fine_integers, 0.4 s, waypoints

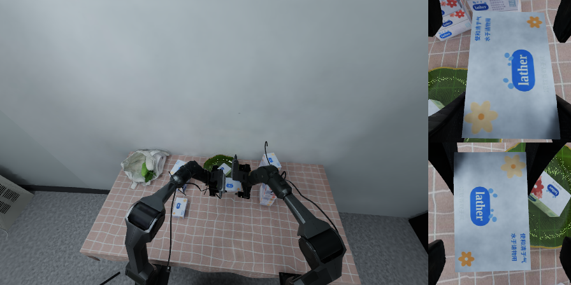R 365 -63 198, 26 37 -89, 96 -5 26, 99. L 366 3 171, 12 -69 -72, -98 4 -20, 60. Camera -43 29 962, 65 4 -76, 7 -100 1
36503,-6310,19752,-21078,-21148,-7009,9881,36643,342,17075,17197,-19431,8971,5975

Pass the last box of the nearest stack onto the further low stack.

35416,-11752,20717,-25827,-15013,-8046,9977,36145,7264,18823,21400,-15343,10108,1889
